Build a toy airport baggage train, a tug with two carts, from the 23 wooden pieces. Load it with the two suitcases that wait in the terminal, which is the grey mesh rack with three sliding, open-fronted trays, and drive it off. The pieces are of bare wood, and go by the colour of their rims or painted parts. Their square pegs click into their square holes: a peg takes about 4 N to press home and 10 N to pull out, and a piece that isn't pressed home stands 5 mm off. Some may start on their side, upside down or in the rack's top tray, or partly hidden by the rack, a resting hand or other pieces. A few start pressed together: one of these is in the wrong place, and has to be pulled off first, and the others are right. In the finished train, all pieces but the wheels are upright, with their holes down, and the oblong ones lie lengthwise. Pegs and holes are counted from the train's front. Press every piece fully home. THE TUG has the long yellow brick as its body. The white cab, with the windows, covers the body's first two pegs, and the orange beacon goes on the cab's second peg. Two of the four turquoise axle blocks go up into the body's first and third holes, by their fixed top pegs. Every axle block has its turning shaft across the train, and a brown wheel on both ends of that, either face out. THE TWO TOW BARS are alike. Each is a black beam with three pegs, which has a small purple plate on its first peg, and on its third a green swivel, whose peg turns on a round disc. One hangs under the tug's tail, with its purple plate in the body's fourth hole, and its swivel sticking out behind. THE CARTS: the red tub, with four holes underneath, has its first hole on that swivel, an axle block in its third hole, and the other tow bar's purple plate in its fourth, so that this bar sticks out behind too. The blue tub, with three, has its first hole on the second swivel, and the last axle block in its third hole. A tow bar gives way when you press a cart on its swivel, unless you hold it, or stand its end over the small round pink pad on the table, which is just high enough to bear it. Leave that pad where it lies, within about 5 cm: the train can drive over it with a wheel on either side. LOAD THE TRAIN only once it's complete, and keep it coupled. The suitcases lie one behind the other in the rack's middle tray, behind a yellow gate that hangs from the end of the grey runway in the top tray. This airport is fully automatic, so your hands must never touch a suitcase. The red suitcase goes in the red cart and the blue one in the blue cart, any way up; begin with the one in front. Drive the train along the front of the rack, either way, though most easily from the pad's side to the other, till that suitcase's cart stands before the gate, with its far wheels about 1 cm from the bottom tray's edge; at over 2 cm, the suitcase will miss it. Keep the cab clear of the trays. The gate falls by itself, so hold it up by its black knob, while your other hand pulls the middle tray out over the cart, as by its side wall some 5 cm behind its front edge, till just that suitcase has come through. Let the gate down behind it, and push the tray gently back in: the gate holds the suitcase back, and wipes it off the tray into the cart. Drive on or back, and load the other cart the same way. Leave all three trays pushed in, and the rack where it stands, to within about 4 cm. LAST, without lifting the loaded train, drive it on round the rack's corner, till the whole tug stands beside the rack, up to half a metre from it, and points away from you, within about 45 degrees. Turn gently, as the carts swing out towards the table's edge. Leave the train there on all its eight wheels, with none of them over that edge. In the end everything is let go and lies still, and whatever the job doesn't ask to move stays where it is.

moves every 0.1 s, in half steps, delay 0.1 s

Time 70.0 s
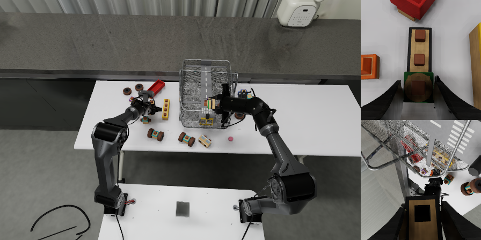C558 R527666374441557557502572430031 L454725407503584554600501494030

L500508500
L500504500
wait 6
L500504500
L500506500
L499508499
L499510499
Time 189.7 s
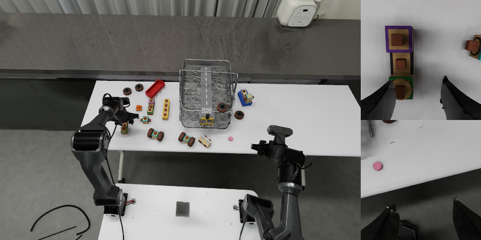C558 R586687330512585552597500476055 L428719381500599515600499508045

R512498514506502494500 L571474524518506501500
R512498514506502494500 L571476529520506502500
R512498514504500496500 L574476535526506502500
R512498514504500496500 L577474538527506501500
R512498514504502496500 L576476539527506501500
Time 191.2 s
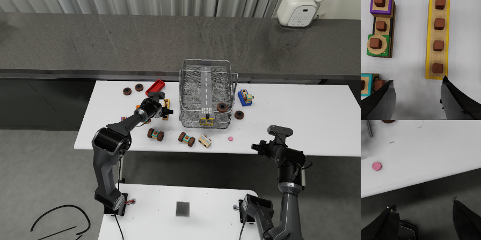C558 R586687330512585551597500476055 L469716393502590544600500497045

R510498515504502496500 L527488523516506498500
R510498515504500496500 L526488522516506498500
R510496515506500494500 L526486522516506498500
R510496515506500494500 L525486521514506500500
R512496514506502494500 L526486519514506500500
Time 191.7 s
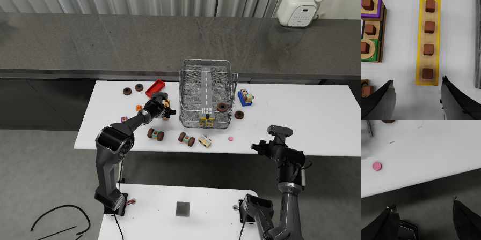C558 R586687330512585552597500476055 L473718394502588547600500496045

R510498515504502496500 L523484519513506498500
R510498515504502496500 L517480519513504498500
R512496514504502496500 L513476518513504498500
R512496514506500494500 L512474517513504498500
R512496514506500494500 L510476515513506498500
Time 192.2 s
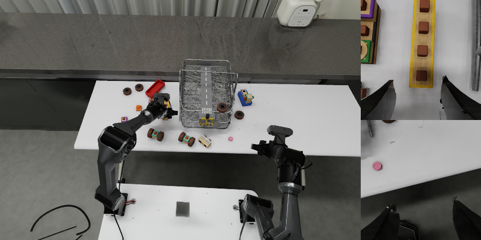C558 R586687330512585552597500476055 L475719395502588548600500496045

R512496514504502496500 L510476515510506498500
R512498514504502496500 L510476515510506498500
R512498514504502496500 L509476514510504498500
R512496514506502494500 L507478513510504498500
R512496514506502494500 L507478513510504498500
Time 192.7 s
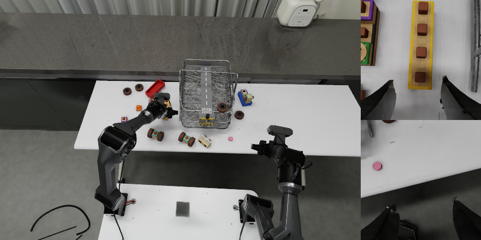C558 R586687330512585552597500476055 L475719395502587548600500495045

R512496514504502496500 L507478513510504498500
R512498514504502496500 L509478514510504498500
R512498514504502496500 L507478513510504498500
R512496514504502496500 L507478513510504498500
R512496514506502494500 L507478513510504498500
R512496514506502494500 L507478513510504498500
R512498514504502496500 L507478513510504498500
R512498514504502496500 L509480511508504500500
R512498514506500494500 L506482508507502498500
R512498514506502494500 L506484506
R512498514504502496500 L504484504
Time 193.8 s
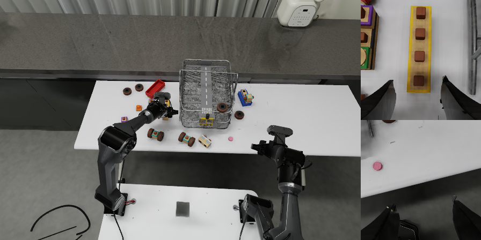C558 R586687330512585552597500476055 L475718396503586550600500494045

R512498514504502496500 L504486504
R512498514503500494500 L504486504
R512498514504502496500 L504486504
R512496514504502496500 L504486504
R512496514506502494500 L503486503
R512496514506502494500 L503486503
R512496514504502496500 L503490503
R512498514504502496500 L501492501
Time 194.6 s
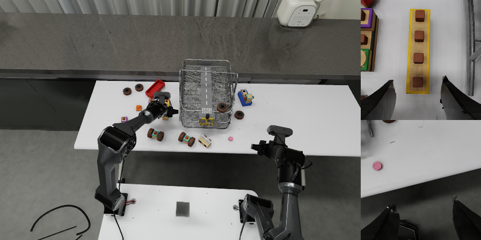C558 R586687330512585552597500476055 L476717397504586551600499494045

R512498514506502494500 L501494501
R512496514506502494500 L501494501
R512498514504502496500 L500502508
R513498515503500494500 L499510513501500501500
R513498515503500494500 L496526518500500503500
R512496514506502494500 L495542520
R512496514506502494500 L495542514
R512496514506502494500 L496538516496500502500
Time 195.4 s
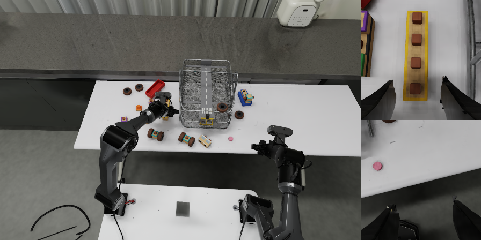C558 R586687330512585552597501476055 L477720399504585552600500493045

R512496514506500494500 L495532517
R513498515504502496500 L492530517
R513498515503502494500 L493526513
R512498514504502496500 L496520510
R512496514506502494500 L496518510
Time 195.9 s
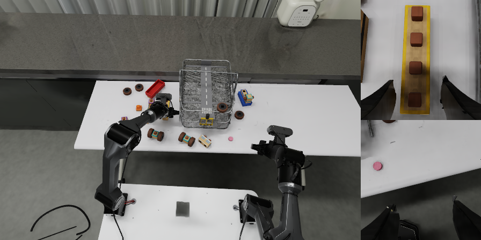C558 R586687330512585552597501476055 L476726401503586551600500493045

R512496514506500494500 L495518511
R512496514506500494500 L495520511
R512496514506500494500 L495518511
R513498515504502496500 L495514509
R513498515504502496500 L493508507
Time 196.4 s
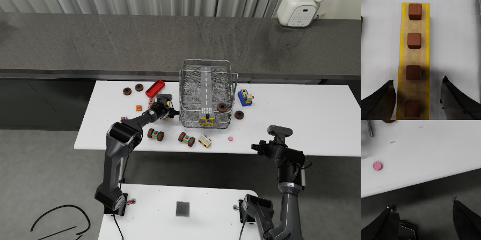C558 R586687330512585552597500476055 L477729402504586551600500493045

R513498515504502496500 L493504504
R512496514506502494500 L493502504
R512496514506502494500 L493504504
R512496514506502494500 L493504504
R512498514504500496500 L492504503
R512498514504500496500 L492504503
R512498514504502496500 L492504503
R510496515506502494500 L492504503
R510496515506502494500 L492504503
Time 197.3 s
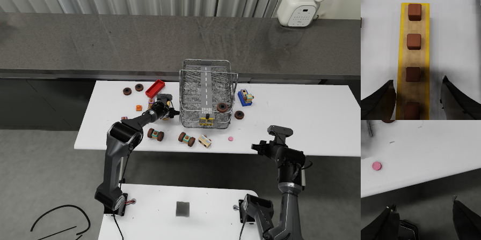C558 R586687330512585551597500476055 L477729403504586551600500493045

R510498515504502496500 L494504503
R512498514504502496500 L496504502
R513496515504502493500 L496502502
R513496515504502493500 L496502502
R512496514506502494500 L496502502
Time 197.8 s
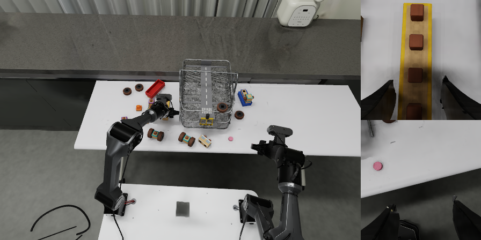C558 R586687330512585551597501476055 L476729403503586551600500493045

R512496514506500494500
R513496515506500494500 L496502502
R513496515504502496500
R513496515504502496500
R512496514506502494500
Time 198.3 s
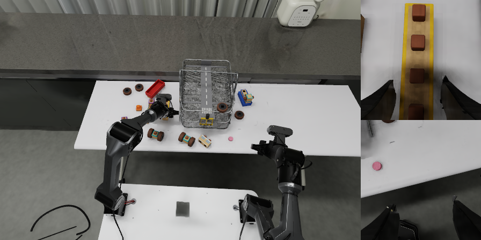C558 R586687330513585551597500476055 L476729403503586551600500493045

R512496514506502494500
R512496514506502494500
R512496514504500496500
R512496514504500496500
R512498514504502496500 L501504496
R510496515504502496500 L503508494
R510496515506502494500 L501508496
R510496515506500494500 L501506496
R512496514504502496500 L501506496499500501472
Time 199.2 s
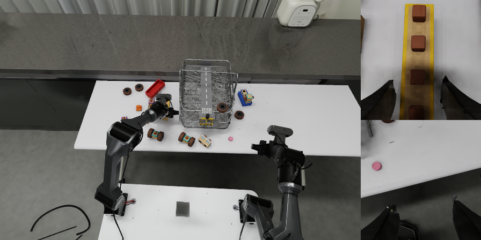C558 R586687330513585551597500476055 L476729403503586551600500493045

R512496514506500494500 L503506494499500501472
R512496514506502494500 L503506494499500501484
R512496514504502496500 L500504494499500501487
R512498514504502496500 L500504494500500500487
R512496514504500496500 L500504494500500500487
R512496514506502494500 L500504494
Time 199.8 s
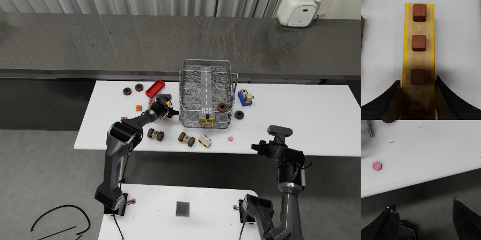C558 R586687330512585551597500476055 L476729404503586551600501493031

R512496514506502494500 L500504494
R512496514504502496500 L500504494
R512498514504502496500 L500504494
R510498515504500496500 L500504494
R512496514504502496500 L500504494
R512496514504502496500 L500504494
R512496514506502494500 L498504496
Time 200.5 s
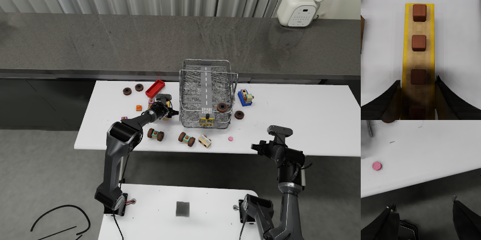C558 R586687330513585551597500476055 L476729404503586552600500493031

R512496514506502494500 L498504496
R510496515504502496500 L498504496
R510498515504500496500 L498504496
R512496514506500494500 L498504496
R512496514506502494500 L498504496
R512496514506502494500 L498504496
R512498514504502496500 L498504496
R512498514504502496500 L498504496
R512498514504502496500 L498504496
R512496514504502496500 L498504496
R512496514504502496500 L500504497
R512496514506502494500 L498504496
R512496514506502494500 L498504496
R512496514504502496500 L500504497
R512498514504500496500 L498504496
R512496514504500496500 L498504496
R512496514506502494500 L500504497
R512496514506502494500 L500504497
R510496515504502496500 L498504496
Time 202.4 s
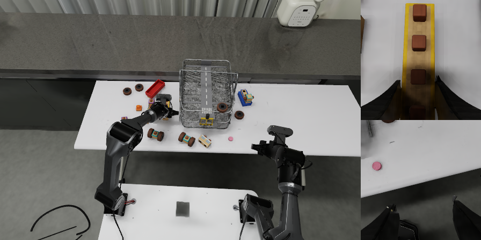C558 R586687330512585551597500476055 L476729403503585552600500493031

R510498515504502496500 L498490496
R510498515504500496500 L498476496
R512496514506500494500 L491456497
R512496514506502494500 L486436500499496501490
R512496514506502494500 L458420501501494499490
R512498514504502496500 L432410502503490497490
R512498514504502496500 L415416499503490497490
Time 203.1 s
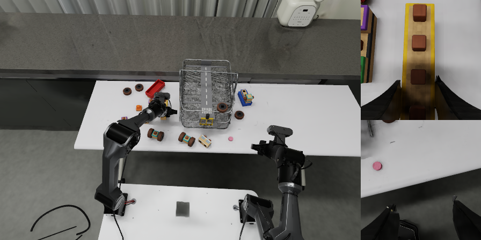C558 R586687330512585551597500476055 L472723401501587549600502494031

R512498514504502496500 L415430491503490497490
R512496514504502496500 L426442488501492499490
R512496514504502496500 L427454483503492497490
R512496514506502494500 L425462481503492497490
R512496514506502494500 L427468481503492497490
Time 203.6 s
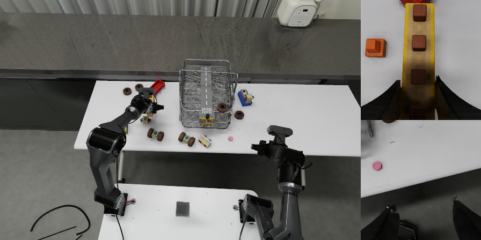C558 R586687330512585551597500476055 L455713398498587549600502501031

R512496514504502496500 L432476482504492498490
R512498514504502496500 L439484483506494497490
R512498514504500496500 L447490486506494497490
R512496514506502494500 L456490491507496496490
R512496514506502494500 L475488501507496496490
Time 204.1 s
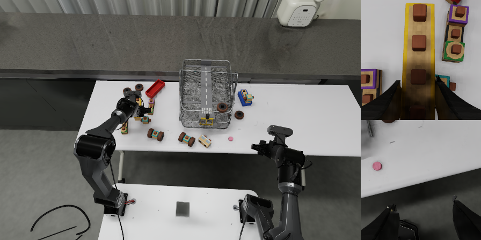C558 R586687330512585551597500476055 L440711391494588547600503507031

R512498514504502496500 L482488502508498497490
R512498514504502496500 L484490502508498497490
R510498515504500496500 L484492502507498496490
R510498515504502496500 L485492505506498497490
R512496514504502496500 L486490506506498497490
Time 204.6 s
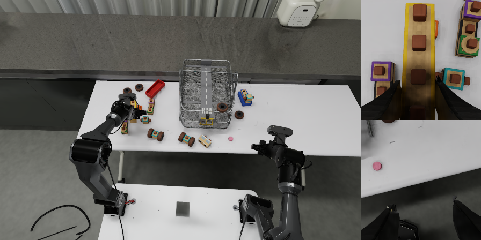C558 R586687330512585551597500476055 L435711388493588547600503509031

R512496514506502494500 L489490506506498497490
R512496514506500494500 L489492506507498496490
R510496515504500496500 L490492507507498496490
R510498515504500496500 L495492511507498496490
R512496514506502494500 L500490514506500497490
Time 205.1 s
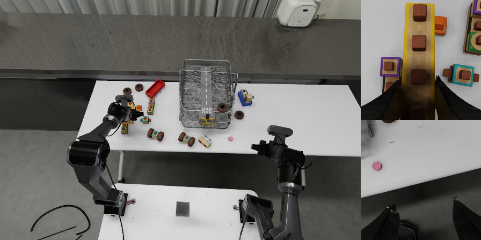C558 R586687330512585551597500476055 L432712386493588547599503510031

R512496514506502494500 L503490517506500497490
R512496514504502496500 L505490515506500497490
R512498514504502496500 L505490515506500497490
R512498514504502496500 L505490515506500497490
R512496514506502494500 L505490515506500497490
R512496514506502494500 L505490515506500497490
R510496515504502496500 L505492515506500497490
R510498515504500496500 L505490515506500497490
R512498514504500496500 L502494513
R512496514506502494500 L502496510
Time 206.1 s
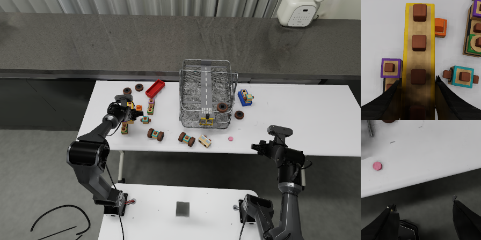C558 R586687330512585551597500476055 L432711387493587548599502510031

R512496514506502494500 L502496510
R512496514504502496500 L502496510
R512498514504502496500 L502496510
R510498515504500496500 L502496510
R510496515504502496500 L502496510
R512496514506502494500 L500498508
R512496514506502494500 L500500506
R512496514506502494500
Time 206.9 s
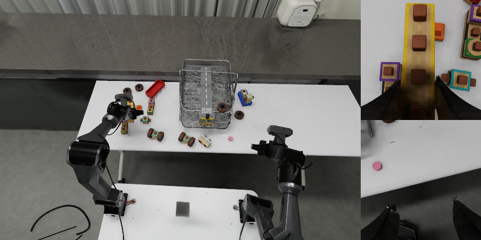C558 R586687330512585551597500476055 L432710388494586550599501510031

R512498514504502496500
R512498514504500496500
R512498514506500494500 L500504500
R512496514506502494500
R512498514504502496500
R510498515504502496500
R510498515504500496500 L490506507
R510498515504502496500 L479506513
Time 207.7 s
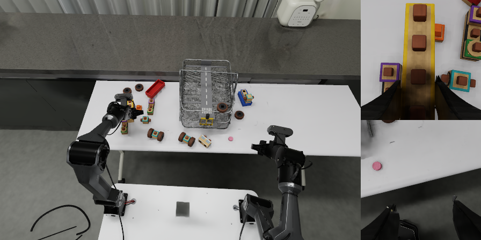C558 R586687330512585551597500476055 L432710388494586550599501510031

R510496515504502496500 L465510522
R512496514506502494500 L457512528
R512496514506502494500 L455512529
R510496515506500494500 L460510528499502499490
R510498515504500496500 L468508525
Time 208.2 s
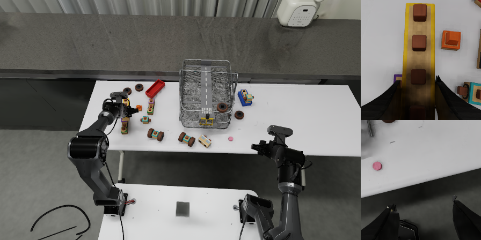C558 R586687330512585551597500476055 L424713393494587549599501511031

R512496514504500496500 L476506519
R512496514504502496500 L480504512
R512496514506502494500 L485502510
R512496514506502494500 L489498509
R510496515504502496500 L494502506
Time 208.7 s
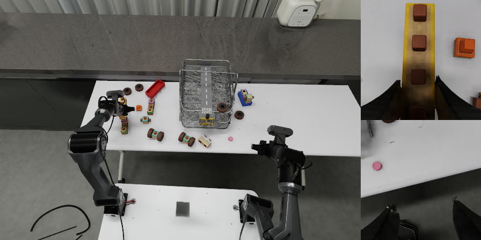C558 R586687330512585551597500476055 L419715397495587548600501509031

R510498515504502496500 L500504503
R510496515504502496500 L501508501
R512496514506500494500 L501508501
R512496514506500494500 L501506499
R512496514506502494500 L501504496
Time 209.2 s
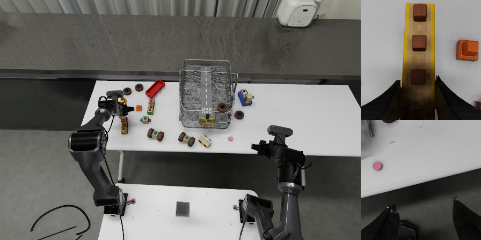C558 R586687330512585552597501476055 L419717398495587549600501509031

R512496514506502494500 L503502494
R512498514504502496500 L501500496
R512498514503502494500 L501500496
R512498514503502494500 L501498496
R512496514506502494500 L501498496
R512496514506500494500 L501498496
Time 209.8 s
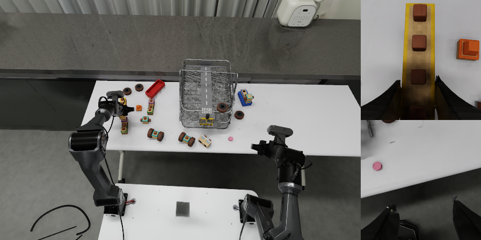C558 R586687330512585551597501476055 L419717398495587549600501509031

R512496514506500494500 L501498496
R513498515504502496500 L503498497
R513498515504502496500 L503498497
R513498515504502496500
R512496514506502494500
R512496514506500494500
R512496514506500494500
R512496514504500496500
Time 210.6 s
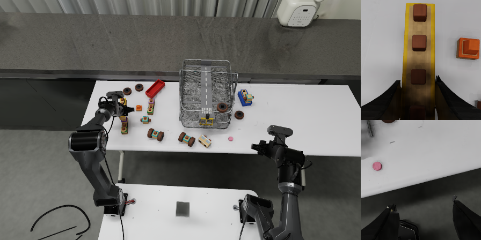C558 R586687330512585551597500476055 L419717397495587548600501509031

R513498515504502496500 L501496499
R512498514504502496500 L500496500
R512496514506502494500 L500496500
R512496514506502494500 L501494501
R510496515504502496500 L501494501
R510498515504502496500 L501494501
R510496515504502496500 L499494501
